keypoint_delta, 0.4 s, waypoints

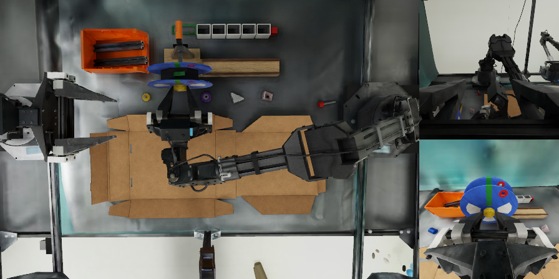R -62 749 88, -1 33 94, 100 0 1, 30. L -172 536 18, 100 -1 -2, -2 0 -100, 54. Camera 864, 1 100 -3, 100 -1 0

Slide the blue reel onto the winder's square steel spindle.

R501505507530499501470499501 L500500500
